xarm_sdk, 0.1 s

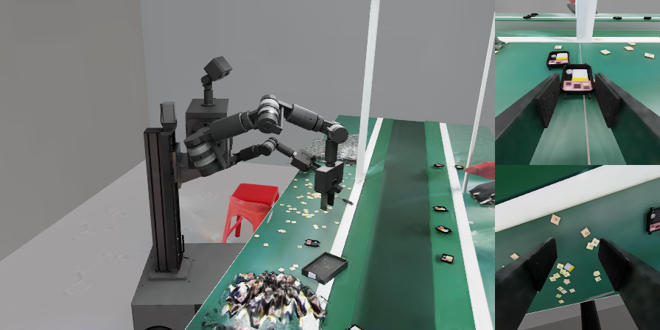R 548 -363 91, -1 -3 -100, -60 -80 3, 48. L 629 190 17, 85 -32 -42, -36 -93 0, 37. Base. Head -21 47. Camera 221 -1919 824, 1 94 -34, 100 -1 0
right.set_servo_cartesian([547.8, -362.7, 90.6, 178.1, -0.5, -36.8])
right.set_gripper_position(471)
left.set_servo_cartesian([629.2, 190.1, 16.5, -180.0, -65.1, -20.9])
left.set_gripper_position(367)
base.move(0.0, 0.0, 0.0)
head.move(-20.6, 46.9)

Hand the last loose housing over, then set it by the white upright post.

right.set_servo_cartesian([532.7, -426.3, 73.3, 178.0, 0.1, -29.5])
right.set_gripper_position(478)
left.set_gripper_position(255)
head.move(-20.5, 46.8)
